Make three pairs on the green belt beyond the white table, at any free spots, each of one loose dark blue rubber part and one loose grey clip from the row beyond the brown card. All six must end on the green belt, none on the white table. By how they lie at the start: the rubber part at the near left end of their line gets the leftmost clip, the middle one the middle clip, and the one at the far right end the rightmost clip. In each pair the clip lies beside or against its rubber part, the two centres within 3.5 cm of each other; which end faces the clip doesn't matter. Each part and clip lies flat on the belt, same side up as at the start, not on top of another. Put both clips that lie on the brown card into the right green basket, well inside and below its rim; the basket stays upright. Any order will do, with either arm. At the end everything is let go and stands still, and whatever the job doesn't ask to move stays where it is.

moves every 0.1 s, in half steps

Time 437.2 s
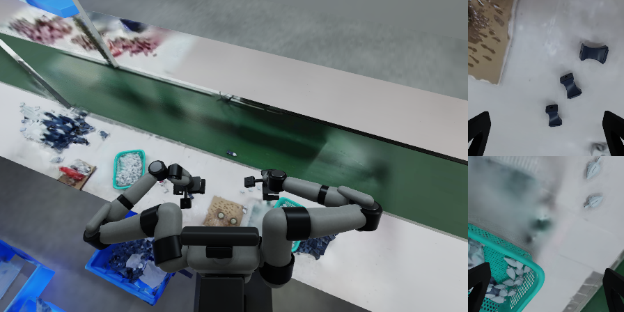C560 R530765364498600502500498600089e586679309 L445768364506600497400506500089e382712306

R490506497500492500500 L499506510502498500500
R481516492500486500500 L496516520506496503500
R458528482498462500460 L493534548516486506460
R440536478498444500460e479498530 L493546566523478506460e512526503
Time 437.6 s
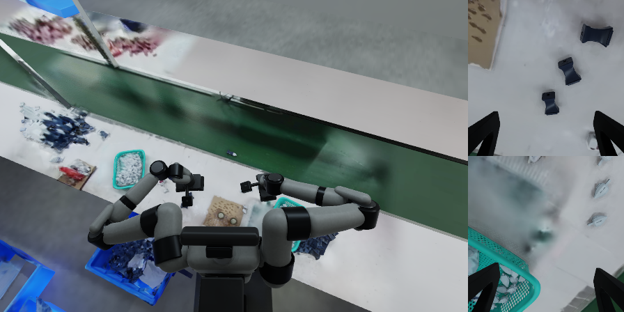C560 R526768362498600502488498599075e586680311 L445770369504600504400504498075e383715307

R436540477498430498469e474496538 L495560572527474507471e516534502
R437536488502422498490 L490558575529474509492
R437538488502422498500 L494556560523478506500
R438548478500426496500 L501562532512484503500
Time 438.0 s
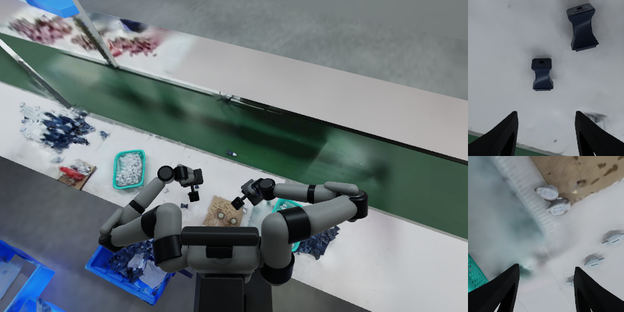C560 R512778357499600501434499575043e580682319 L443782385495597525402500480045e388725306

R448550481500442498500 L503550512504492500500e514522499
R457548486500458498500 L504536500e504502502
R481544492500480498500 L496518500
R493538489498492500500 L487506505
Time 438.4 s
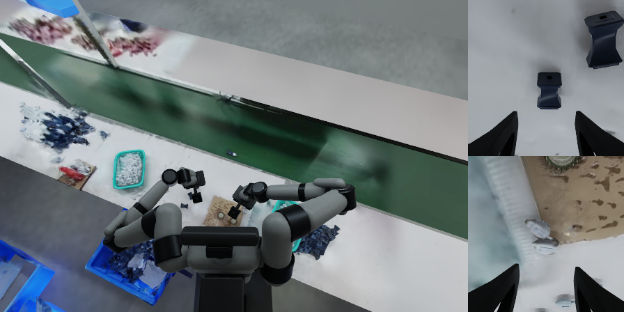C560 R505786355500600501418499557043e576687325 L444788386496597526402502478045e390728306

R500522496 L492504501
R500512496 L494504499
R498506496 L494504499
R500506496 L494504499
R500506496 L494504499
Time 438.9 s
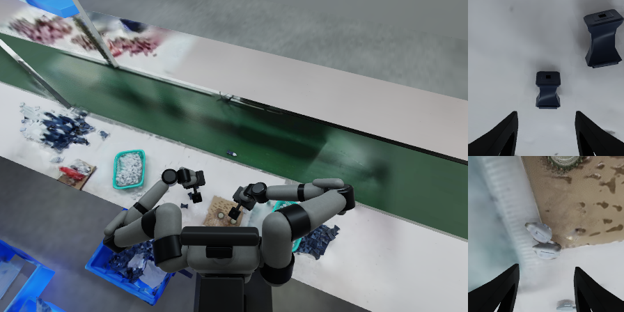C560 R505787355500600501418500557043e576688326 L444788386495597526403501478045e390728306

R500506496 L496504498
R500504498
hold
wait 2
R500508500 L500508500
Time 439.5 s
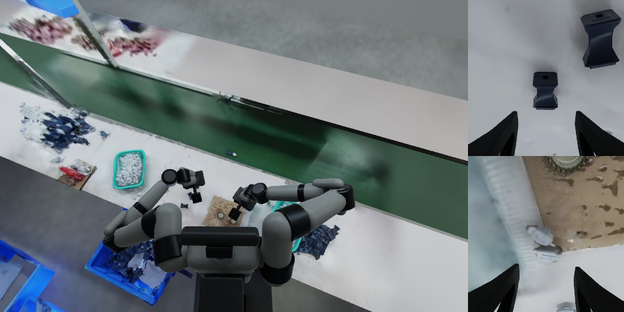C560 R505788355500600501418500557043e576689326 L443788386495596526403501477045e390728306

R500514500500502500500 L500514500
R500522498 L502522500
R500526500500504500500 L508526501498502498500
R500526500 L510528497
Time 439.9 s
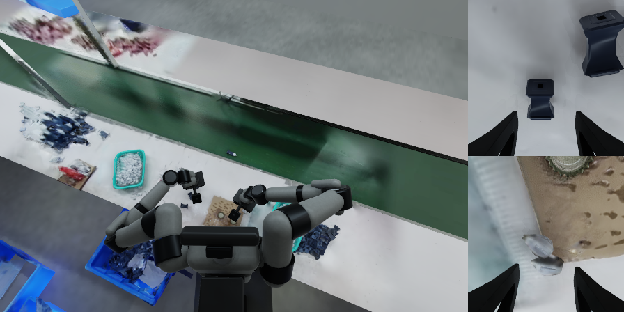C560 R505792355500600501418500557043e575691327 L442792387494596526403500477045e391729306

R500522500 L508522497
R500516500 L508516499
R502512502 L506514497
R502508504500502500493 L507510495500502498485e500498502
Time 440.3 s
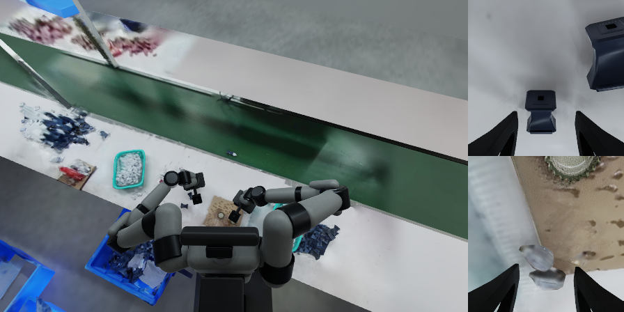C560 R505795354500600500418500557042e574694327 L443795387494596526403500477042e392731306

R500504502500500500493 L506506497500502498485
R500502502500500500482 L502502498500502500478
R500500504500502500486 L500498504500500500487
R502500504500502500493 L500498504500500500493
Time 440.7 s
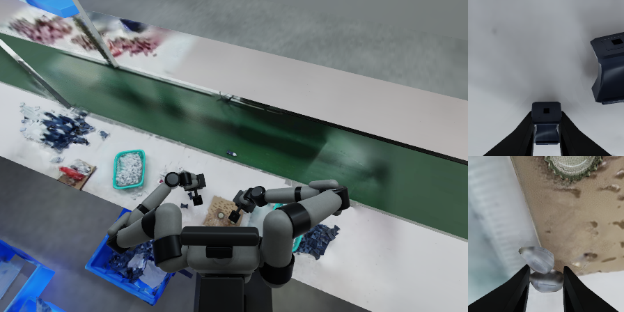C560 R505796355500600500418500557026e574694327 L443796386495597525402500478019e392731306

hold
hold
hold
R502484500500502500490 L500484500500500500490
R502470500 L500470500
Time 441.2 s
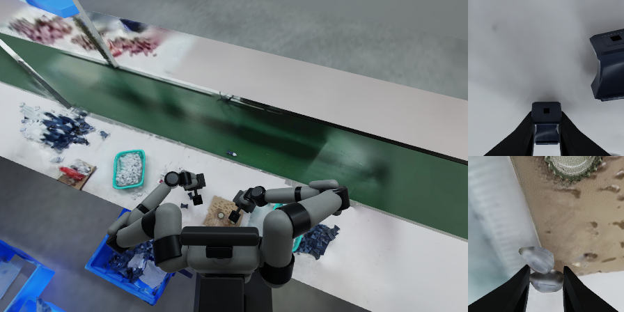C560 R505795354499600500418500558026e575693326 L444795385495597525402500478019e392730307

R515430495500506500490 L525440509502498500490
R530398497500510498490 L548416521502494500490
R573406493502518496490 L593428536504494498490
R608428483502522496490 L627454539502492496490e563522573
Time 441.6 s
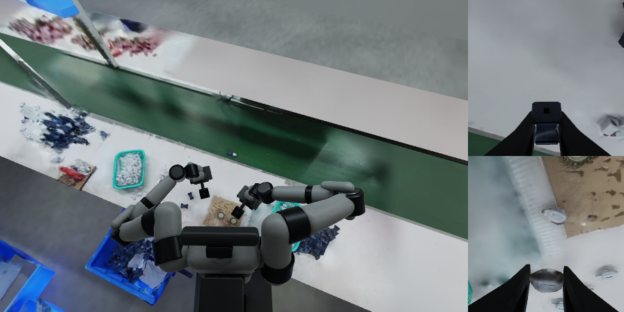C560 R513779352499600500423499564026e580680317 L456783389493597524403500474018e396730314

R632462467500524498490 L639480540500490496490e580524581
R636482468500526498490 L627482553504488500490
R634492465500526498490 L631482556506486499490
R632492467502524500490 L642488543502488496490e603506573
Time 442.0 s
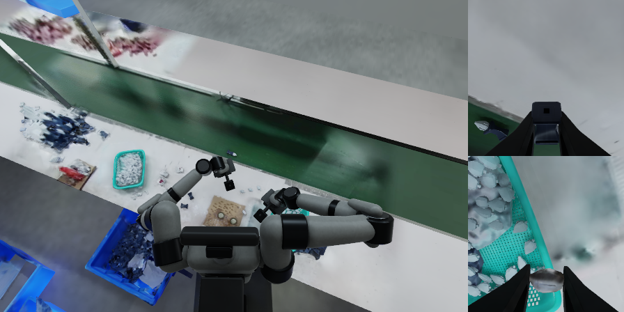C560 R538776345499600500434500575026e586668296 L481783397491597524406499466018e415736328

R626510471502524498490 L639492540500488496490e603486573
R619526472500522498490 L632482550504488498490
R574546479500514500490 L638482550504488498490
R540560484500510500490 L645488537500492498490e629462553
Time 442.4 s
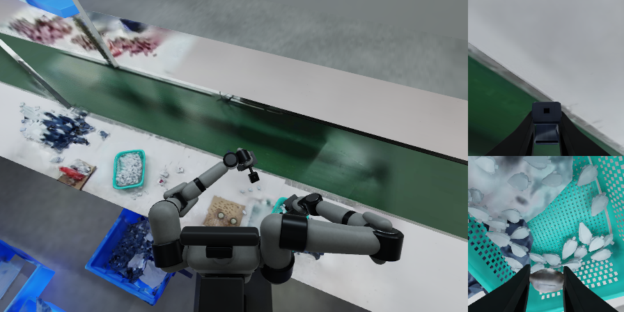C560 R559783341500600501445499583026e586665288 L506783406488597523410499457018e438733340

R509554491 L639494534500492496490e628448547
R494544497 L632492542504492496490
R496530502 L609506531504494496490
R496522502 L593518519501496494490
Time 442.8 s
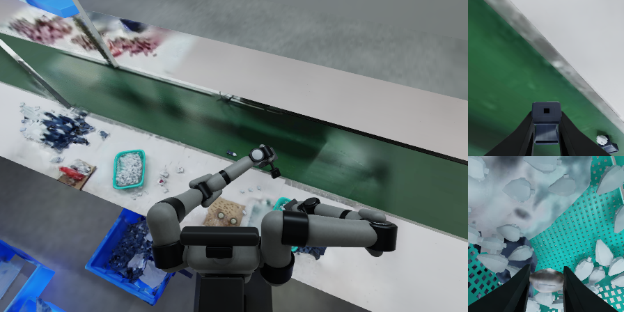C560 R559791339500600500445500584026e587670293 L529786412487597523412499453019e461724345

R498512504 L553526515500494496490
R500508504 L532532505
R500504504500500498514 L520528502e538470500
R500502504 L512524497e528478501
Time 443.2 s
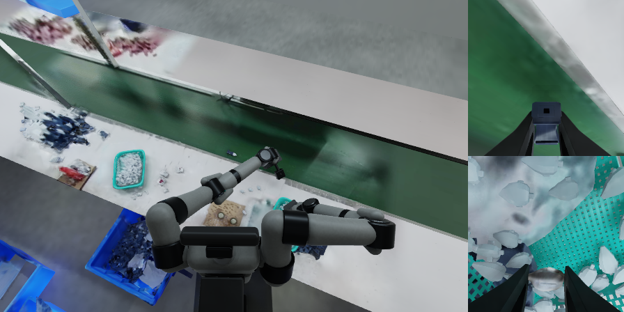C560 R559793339500600500445500584032e587671294 L533794413487597522412499452019e473718345

R498500504500500500511 L508512503
L510508503
L508506501
L508506497
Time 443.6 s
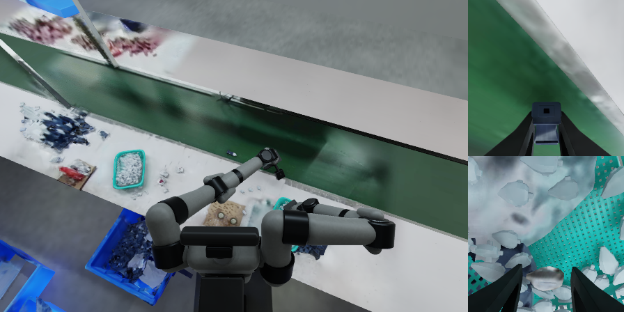C560 R559793339500600500445500584038e587671294 L533796414487596523413500451019e475715345

L506502497498500498514
L506502497
L506502497498502498522e498514496
L506502497500502498513e496518496
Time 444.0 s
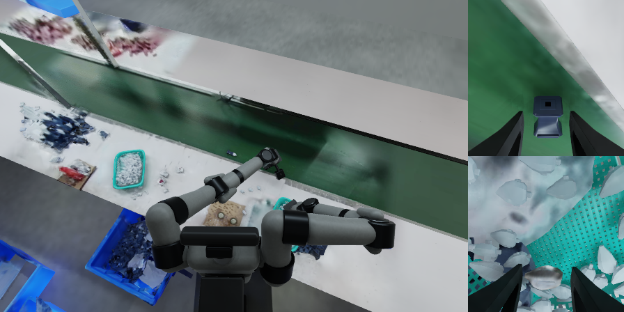C560 R559793340500600500445500584038e587671294 L534796414488596524413501452039e476715345

L507502495498500498506
L496506498
L498504498
L506496501
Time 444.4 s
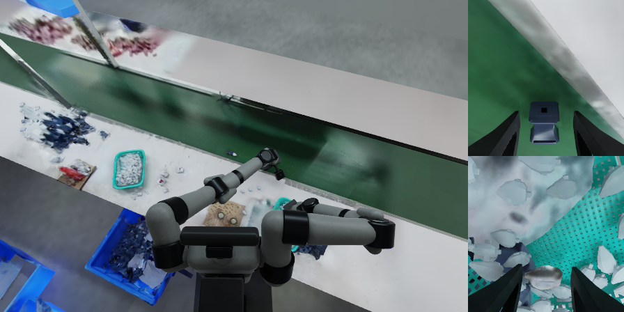C560 R559793340500600500445500584038e587671294 L533797414487597522413500451042e476716345

L508496501
L504498498
hold
hold
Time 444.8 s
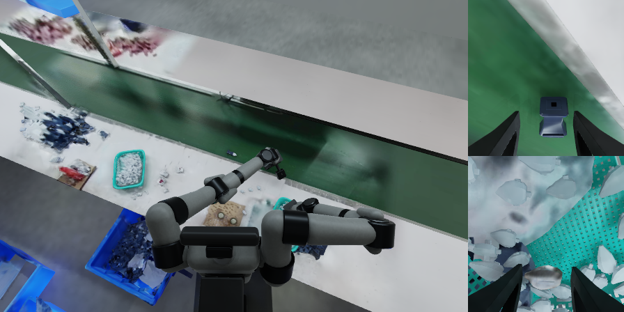C560 R559793340500600500445500584038e587671294 L535795414489597523413502451042e476716345

L494506499
L494506499
L496504498
hold
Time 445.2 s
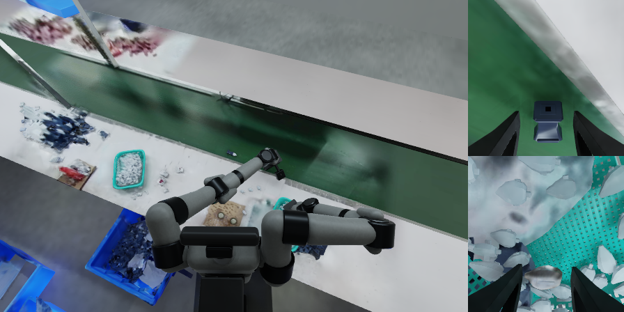C560 R559793340500600500445500584038e587671294 L534796414488597523413500451042e476716345

L502496502
hold
hold
R500486500 L500484500
R500470500 L500470500
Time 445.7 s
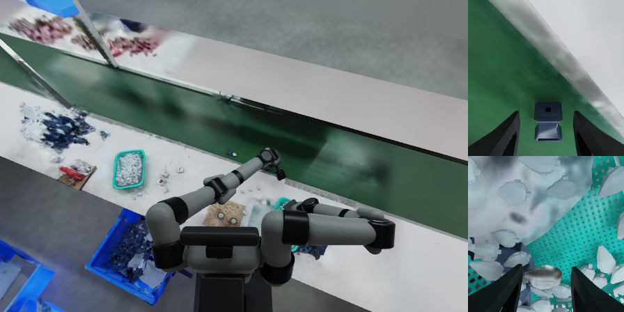C560 R559792340500600500445500584038e587670293 L535795413488597522412500452042e473718345

R492434501500502498500 L478440498
R488408501500506498500 L454418493
R442420512502514500500 L408442477
R408450517502520500500 L371474463502498504500
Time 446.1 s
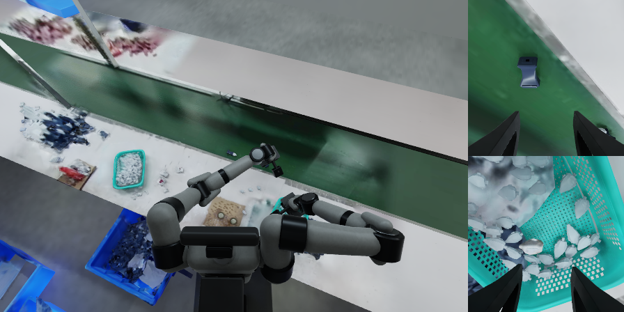C560 R551777342501600501452499588038e586665288 L526779409490596524412503453042e454724346

R374478517500520502500 L352506451e334508489
R368494517498520502500 L353518447498498504500e343482484
R368506515496522502500 L358508455
R362506514498520502500 L365494460504500500500
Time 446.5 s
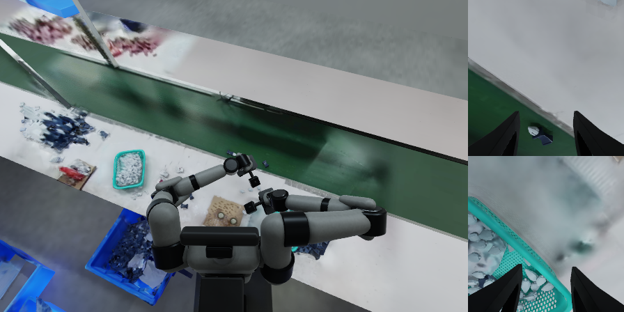C560 R527775348502600502469499595038e584675306 L499781398489597523411501454042e424723341

R366520511498518502500e450588638 L366500454
R368532509498514504500e433598628 L367506448500500502500e380432454
R412550513500510502500 L367508446498500502500e389418448
R443560506500506504500 L364500452
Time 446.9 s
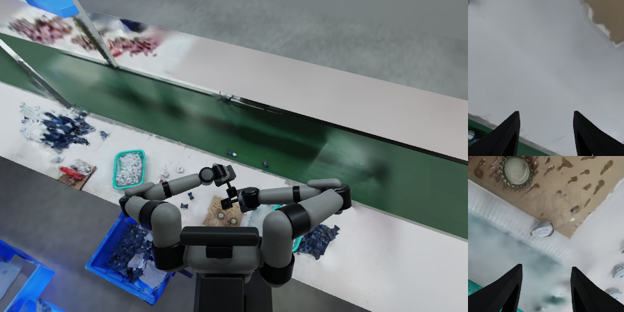C560 R505782350499600501478499598038e574692327 L474782386489597523411500455042e402712331

R482554494 L368492458504500500500
R498538498 L373496449
R500516502 L371506445
R500506504 L375510447498500502500
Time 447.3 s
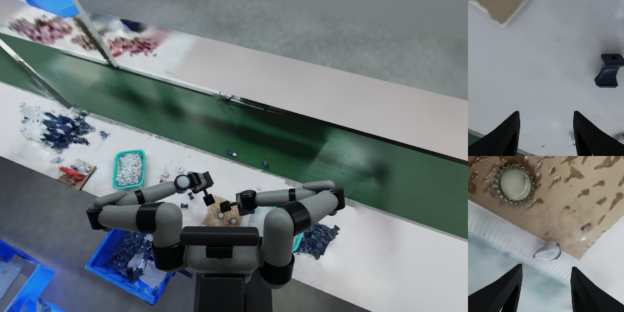C560 R504788349500600499480501598038e573699329 L449781377489596525410501456042e387697317

R500502504 L402520458
R502502504 L427528464
R502502504e493492507 L468532479
R502502504e493490507 L485532490
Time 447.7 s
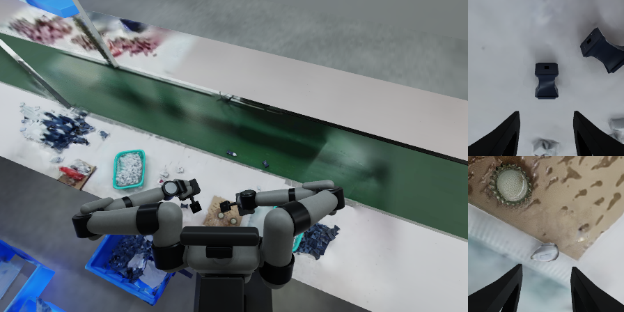C560 R504788349500600499481501598038e572699329 L437786372488597523411500455042e383690310

L498520500
L506508501
L506502501
L504502500
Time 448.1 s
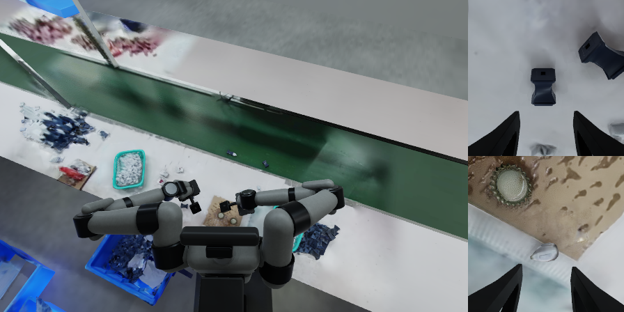C560 R504788350499600500480500598038e572698329 L437787371488597523411500455042e383691310

L504502502
L504502500
hold
hold
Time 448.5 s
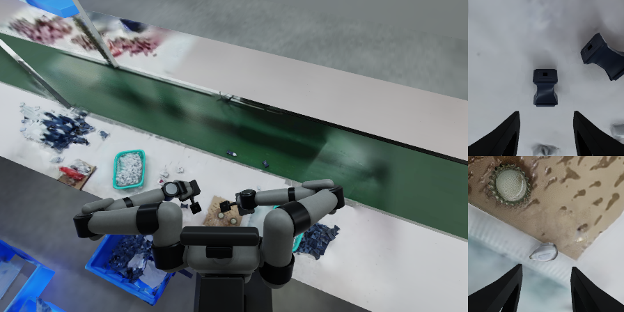C560 R504788350499600500480500598038e572697330 L437788371489597523410500456042e383691310

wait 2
R500504500500492498500 L500508500
R500506498500484500500 L500516500
R500508500502474500500 L502524498
R504512502502468498500 L502528498
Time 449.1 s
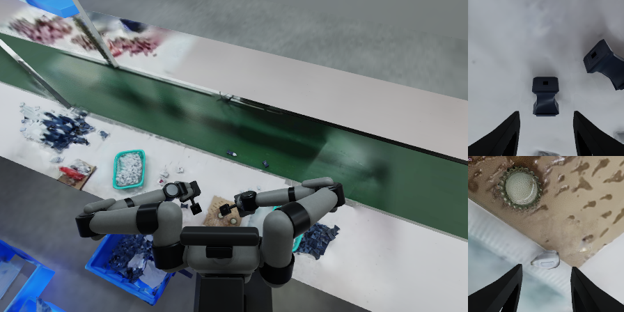C560 R503790349499600500467500594038e571695330 L437791371489597523410500456042e384693311

R506518503500474498500 L502526498
R499518506500482498500 L500522498
R502518502500492498500 L500516500
R500518500 L500512500
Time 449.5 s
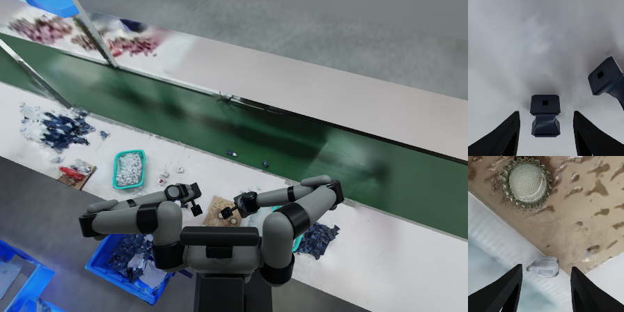C560 R504794350500600500457500590038e570693331 L437795371489597523410500456042e384696311

R500514500 L502506502502500500488
R498514496 L500504502502500500488
R496508498500498502494 L500502502500498500480
R498506498500498500494 L498502500500498500486
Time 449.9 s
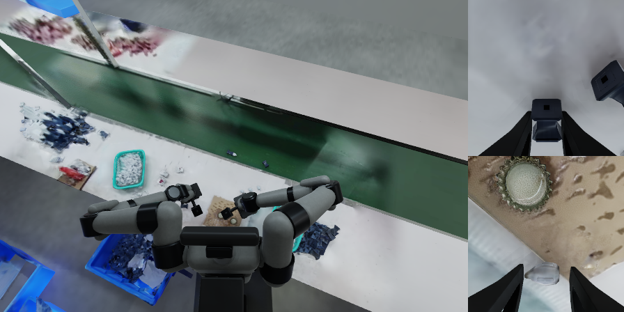C560 R504795349500600500456500590034e569695332 L438796371489597524410501457021e384697312

R500504500502500500483 L498500500500498500493
R502504500502500500486
R500502500500500500493
hold
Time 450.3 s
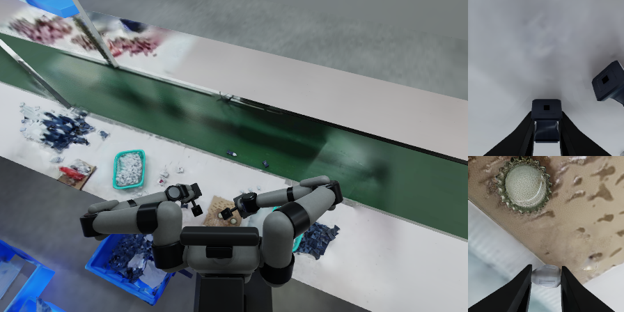C560 R503796349500600500456500590023e569695332 L438796371489596524410501456019e384697311

hold
hold
R502486500500500500490 L500484500500500500492
R502468500 L500468500500500500492
R516428498 L523438514500500500493
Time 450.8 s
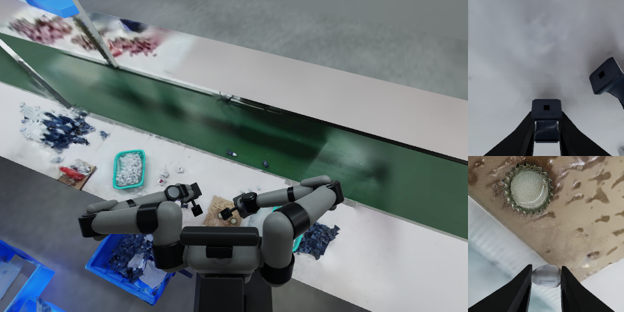C560 R503792349499600500455499589023e571691330 L438793371489597523410501455019e385696312

R534398497 L543416531
R583410492 L583430555
R618434484 L613452576504502498490
R647464481498506496490 L629478575
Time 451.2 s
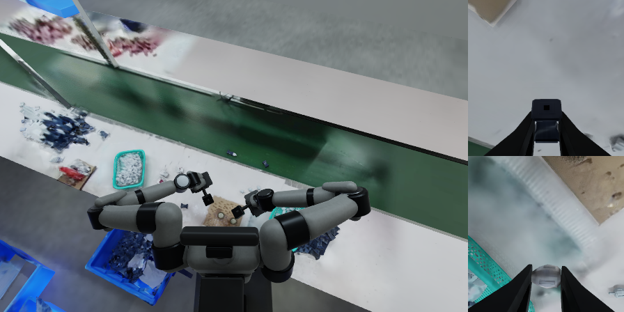C560 R519777345498600499454500589022e580673314 L454783380488597523411499455018e390700320

R648480489502506496490 L625488573500498498490
R640504484 L627490577
R638520486502506496490 L631488580
R593542491 L629486577504500496490
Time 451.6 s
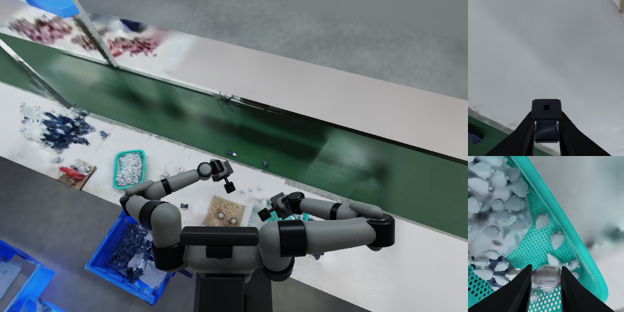C560 R545779342500600500456500590022e584665295 L477783394488597521412499453018e407714335

R553560493 L627484577504498498490
R515558493 L627486575e624504567
R496548496 L631484576e633488560
R494532501 L627486573
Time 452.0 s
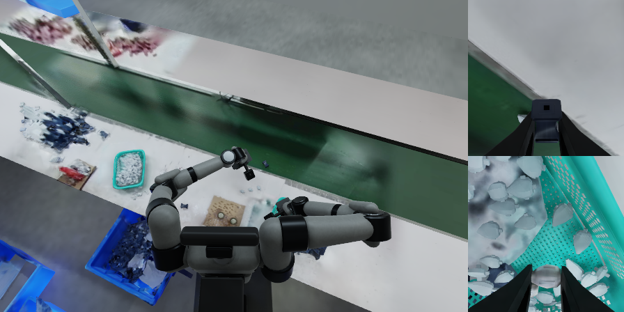C560 R550790340500600500457500590022e585669299 L499783410486597522413498451018e431716347

R498524504 L630496563502504496490
R499514506 L603510553
R499510506 L585522539
R499504506502498500514 L554530522
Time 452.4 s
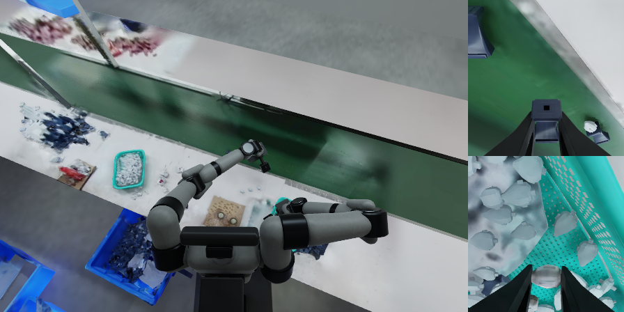C560 R550793340500600499457501590024e585671301 L516787420487596523413500451019e455715350

R501502508 L534536505
R501500506500500500511 L520532500
R497500506 L508528499
R496500504 L508518499
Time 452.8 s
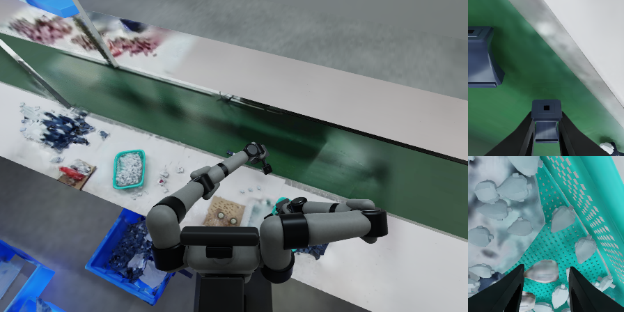C560 R550793341500600500456500590035e585672302 L519794421487596523413500451019e463714349

L508514499
L506508499
L506504499
L506502501498500498514
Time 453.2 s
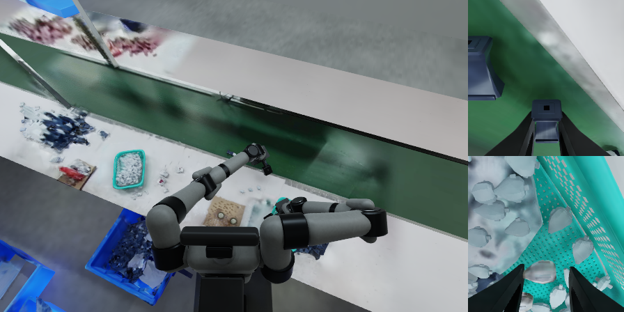C560 R550793341500600500456500590035e585672302 L519796420487596523413500451019e464714349

hold
L504500498500500498522
L504500498500502500513
L504498500500502500506
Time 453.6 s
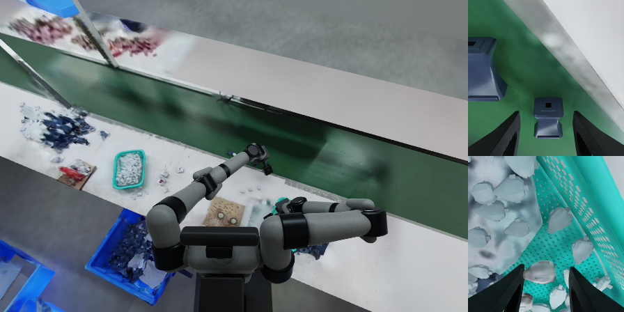C560 R550793341500600500456500590035e585672302 L519796420487597523413500451042e465714349

hold
hold
hold
R500488500 L502484500
R500478500 L500470500
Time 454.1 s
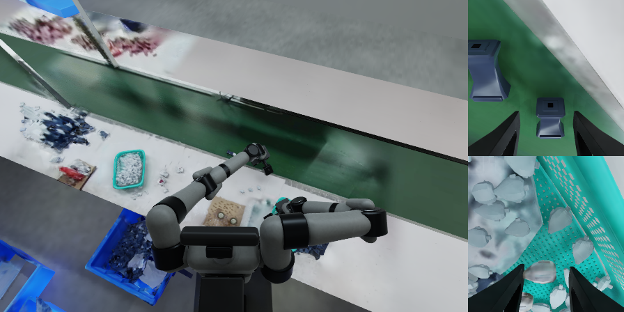C560 R550792342500600500456500590035e585671301 L521795420489597523412501452042e463714349

R502452498 L483442490500494500500
R500430500 L459424486502488502500
R504428500 L417442465502480504500
R504436500 L387470446500472504500
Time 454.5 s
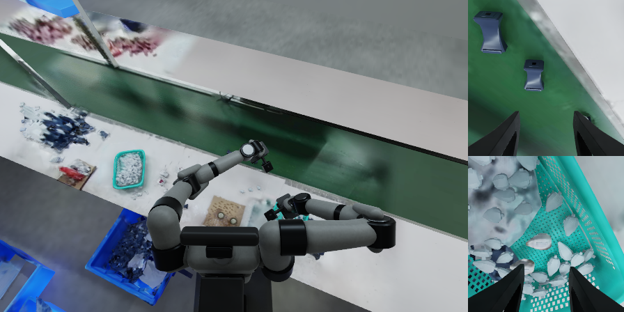C560 R550781342500600500456500590035e584665293 L514780415489596524417504445042e446715350

R504456496 L370500431497470506500
R502472496 L369512428495466506500e384482478
R501486494 L381514424496466504500e398468478
R498494496 L382504432500466504500
